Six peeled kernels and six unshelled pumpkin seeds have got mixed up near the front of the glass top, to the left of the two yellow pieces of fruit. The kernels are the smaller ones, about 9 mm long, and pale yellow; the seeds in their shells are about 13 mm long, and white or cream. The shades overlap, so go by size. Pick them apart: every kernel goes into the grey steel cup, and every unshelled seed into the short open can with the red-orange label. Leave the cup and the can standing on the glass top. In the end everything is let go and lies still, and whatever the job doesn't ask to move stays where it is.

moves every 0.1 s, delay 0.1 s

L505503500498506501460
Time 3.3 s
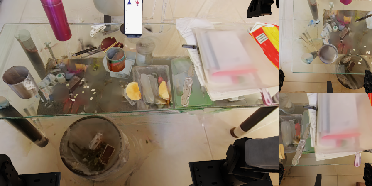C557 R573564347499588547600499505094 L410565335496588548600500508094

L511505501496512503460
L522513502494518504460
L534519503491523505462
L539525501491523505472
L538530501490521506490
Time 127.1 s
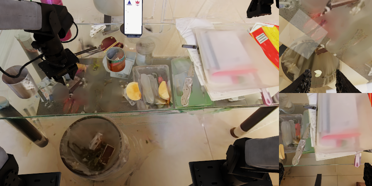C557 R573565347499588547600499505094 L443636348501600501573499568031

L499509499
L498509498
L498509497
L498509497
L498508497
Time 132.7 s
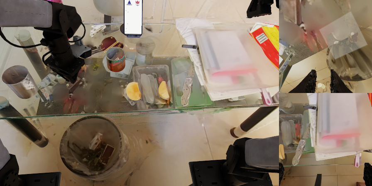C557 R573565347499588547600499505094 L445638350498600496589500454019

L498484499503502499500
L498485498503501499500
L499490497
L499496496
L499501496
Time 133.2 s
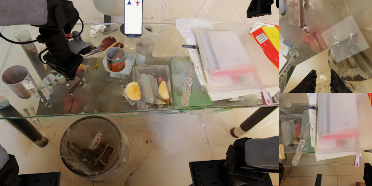C557 R573565347499588547600499505094 L445633351499600501588501452019

L500502497
L500502498
hold
hold
hold
L500501500500494499527
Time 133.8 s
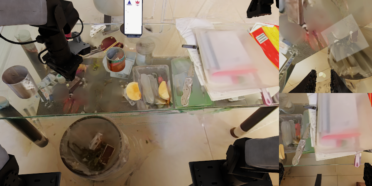C557 R573565347499588547600499505094 L445634350499600500588501452019

L500500500500488499527
L501499500500481499514
L501497500500477499500
L502496498500474499500
L502495497500472499500
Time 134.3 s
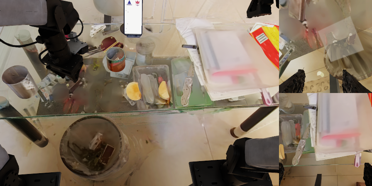C557 R573565347499588547600499505094 L445634349499600499594501465045

L503495497501471499500
L504495496501471499500
L504495496501471499500
L504496496502471499500
L505497497502471499500
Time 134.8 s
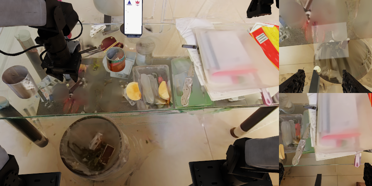C557 R573565347499588547600499505094 L445634348499600498600501497045

L505499497502471499500
L506499501503471499500
L506500502503471499500
L506499505504472499500
L507498507505472499500
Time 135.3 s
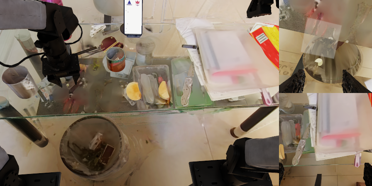C557 R573565347499588547600499505094 L445635344498600495595503530045

L507498508505475499500
L507498509505478499500
L506497510505485499500
L506497510505490498500
L506497510505494498500
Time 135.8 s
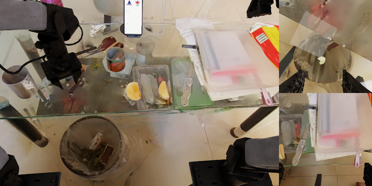C557 R573565347499588547600499505094 L445635344498600495584504554045

L506497510505497498500
L505497510505498499500
L505497510505498499500
L505497509505499499500
L504497507504500499500
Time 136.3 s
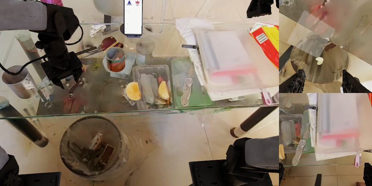C557 R573565347499588547600499505094 L446635345499600496583503556045

L502497505503500499500
L501498503
hold
hold
hold
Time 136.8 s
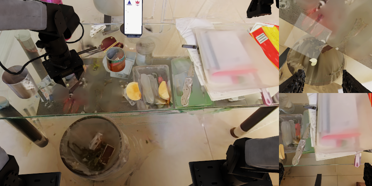C557 R573565347499588547600499505094 L446635347500600500583500556045

L501504499
L502506499
L502508499
L501509497
L500508497
L500507497
L500507497
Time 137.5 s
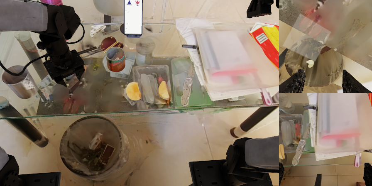C557 R573565347499588547600499505094 L447635347501600501583499556045

L500506497
L500507496
L500508496
L499510496
L499510498
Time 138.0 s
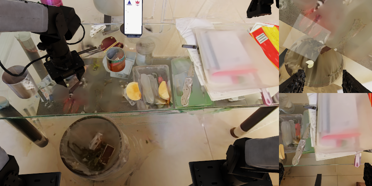C557 R573565347499588547600499505094 L447636347501600501583499556045

L499511499
L500510499
L499509499
L499508498
L499508498
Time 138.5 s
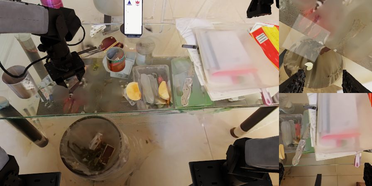C557 R573565347499588547600499505094 L447637347501600502583498556045

L499508497
L499508497
L499507498
L499506498
L499503499
L499503499
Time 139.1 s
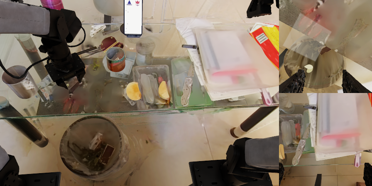C557 R573565347499588547600499505094 L447638347500600501583499556045

L499503499
L499502499
L500503499
L499503499
L499503499
L499502499
L499503499
L499503499
L499502499499500501464
L499503499499500501464
L500503499499500500480
L501502500
L501502500
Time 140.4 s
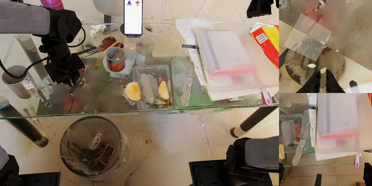C557 R573565347499588547600499505094 L447638346500600500583500556009

L501502500
L501502500
L501502500
L501502500
L501502500
L501502500
L501502500
L501502500
L501502500
L501502500
L501502500
L501502500
L501502500
L501502500
L501502499
L501501500
L501500499
L501498500500507500500
L501496500500513500500
L501492500500521500500
L501489500500526500500
L500486500500529500512
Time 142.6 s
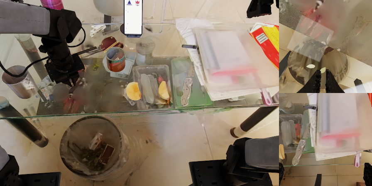C557 R573565347499588547600499505094 L447638346500600500588500548009

L500482500500531500512
L499479501500532500507
L498477501500532501500
L497476500500532501500
L495475498500532501500
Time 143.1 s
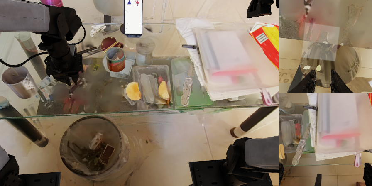C557 R573565347499588547600499505094 L447636347501600500599499512020

L494474498500532501500
L493473498501532501500
L491474499501531501500
L489475500502531500500
L487478501502531500500
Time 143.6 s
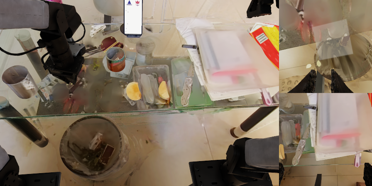C557 R573565347499588547600499505094 L447634346500600497598500478020

L485481502503531500500
L487484502503531500500
L489487501503530500500
L491487501503523500500
L492490501503522500500
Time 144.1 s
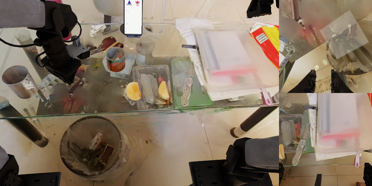C557 R573565347499588547600499505094 L444634347500600497582498443020

L493493501503523500500
L493493501503520500500
L493493502503522500500
L494494502503524500500
L494494502503524500500
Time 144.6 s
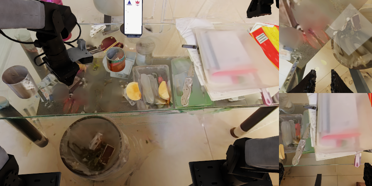C557 R573565347499588547600499505094 L444635346500600497566498424020

L493494501503522500500
L493493502503515500500
L494492502503509500500
L494491502503505501500
L494491502502503501500
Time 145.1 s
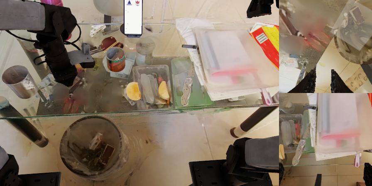C557 R573565347499588547600499505094 L444636346500600498551498414020

L494491501
L494491501
L494491501
L495491501
L496491501
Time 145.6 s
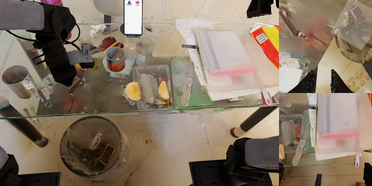C557 R573565347499588547600499505094 L443636347500600498550498413020

L497492500
L498492500
L498494499
L499498498
L499500499
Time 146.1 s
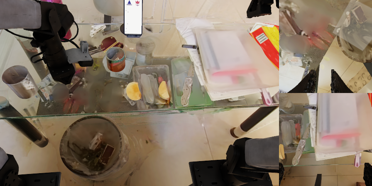C557 R573565347499588547600499505094 L442634347500600500549500413020

hold
hold
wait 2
L499504501
L498507501
L498509501
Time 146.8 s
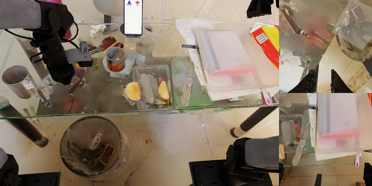C557 R573565347499588547600499505094 L442634347499600499550499413020

L499510501
L500512501
L500516501
L500517501
L500518501
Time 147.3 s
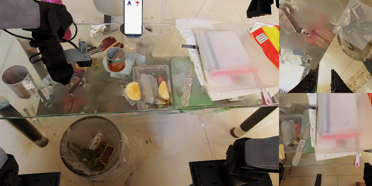C557 R573565347499588547600499505094 L441634347499600499550500414020

L501516501
L501515501
L501515501
L501514501
L501514500
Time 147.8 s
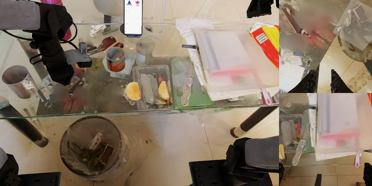C557 R573565347499588547600499505094 L441635347499600500550501414020

L500513499
L500510499
L500505500
L501502501
L501503501
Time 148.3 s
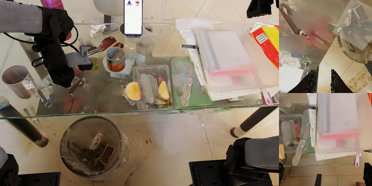C557 R573565347499588547600499505094 L441638347499600499550500413020

L500503501
L500502501
L500503501
L500503501
L501502501
L500502501
L500502501
L500503501
L500503501500500499479
L500502501500500499479
L501503499500500499493
L501502498
L501502498
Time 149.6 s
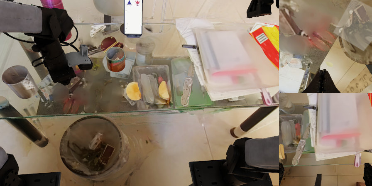C557 R573565347499588547600499505094 L441638347499600500550501413003

L501502498
L500495497
L500488497
L499471498499496500497
L498453498499493500497
L493434497500490500497
L489421496501487499497
L475422487501485499497
L464427480500485499497
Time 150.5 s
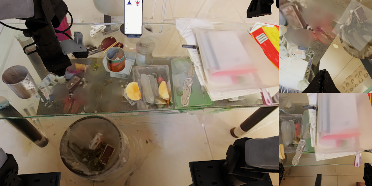C557 R573565347499588547600499505094 L438622350499600501558502418003

L458447474498486499497
L458462474498488499497
L464472476499492499497
L467482479500493499497
L467490479501494499497
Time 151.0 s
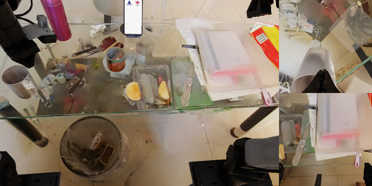C557 R573565347499588547600499505094 L420614345499600499571500430003

L471495480501495499497
L483504488502495499497
L495508498505495500497
L502509503506495500497
L502504506507495501497
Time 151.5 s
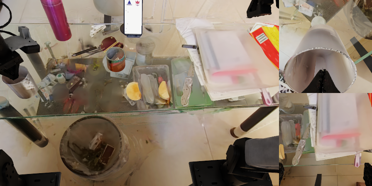C557 R573565347499588547600499505094 L411621337500600493577495437003

L502501508508494501497
L502501508507493501497
L502500507506493501497
L502498507506493500497
L502498506505493500497
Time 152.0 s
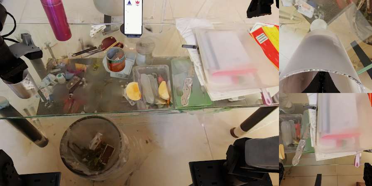C557 R573565347499588547600499505094 L411626338500600496580498440003

L502496505504495500497
L502497505504494500497
L502498505504493500497
L502499503503493500497
L502496504503495500497
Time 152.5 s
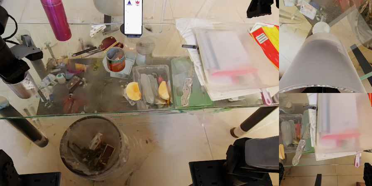C557 R573565347499588547600499505094 L411628338499600497583499445003

L502494504503496500497
L502494503502497500497
L502494503502497500497
L502494502
L502494502
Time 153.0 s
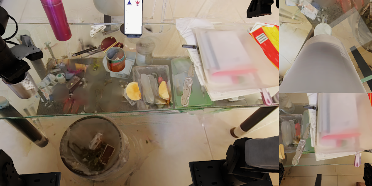C557 R573565347499588547600499505094 L411628339499600498585500448003

L502494502
L502494502
L501494502
L501494502
L500494502
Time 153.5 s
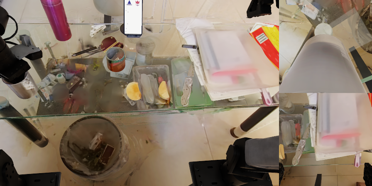C557 R573565347499588547600499505094 L411628339499600498586500449003

L501494502
L500495502
L500496501
L500498501
hold
hold
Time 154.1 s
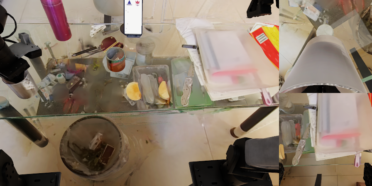C557 R573565347499588547600499505094 L411627339499600500586501449003

hold
hold
hold
L501500498499501500514
L501500499499501500507
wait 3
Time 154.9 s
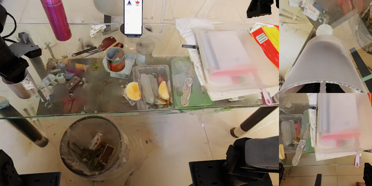C557 R573565347499588547600499505094 L411627339499600500586500449009

hold
hold
L500492500500498500500
L500483500500495500500
L501465500500492500500
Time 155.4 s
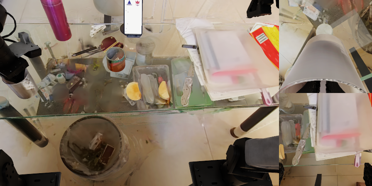C557 R573565347499588547600499505094 L411626339499600499586500450009

L503451499500489500500
L516454499499488499500
L530466499498488499500
L534483495496490498500
L535500497495489499500
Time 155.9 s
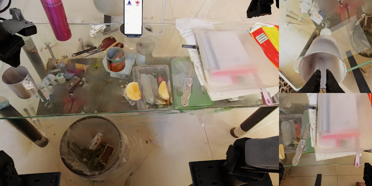C557 R573565347499588547600499505094 L418609343499600503590502457009

L534511501496487499500
L535517505498487500500
L535525508498487500511
L534534511498487500511
L532540512498487500507
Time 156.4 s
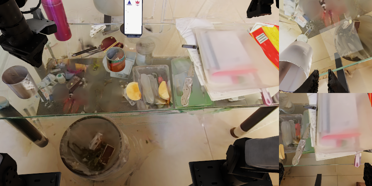C557 R573565347499588547600499505094 L432611343500600501594500466019

L530546512499487500500
L528547513500487500500
L525546514501487500500
L517537512501490500500
L511535510501490500500
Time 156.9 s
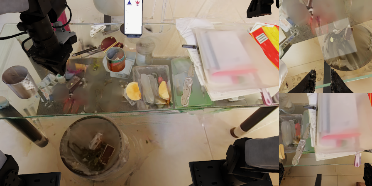C557 R573565347499588547600499505094 L443623345500600499597500476020

L507534508501490500500
L506536506500491500500
L506536504500492501500
L505529504500494501500
L504526504500495501500
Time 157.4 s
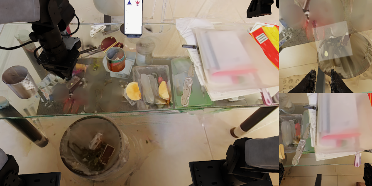C557 R573565347499588547600499505094 L445630347500600499599500484020

L502525504500495501500
L500527502499494501500
L500526500499495501500
L500522500499496501500
L500519500
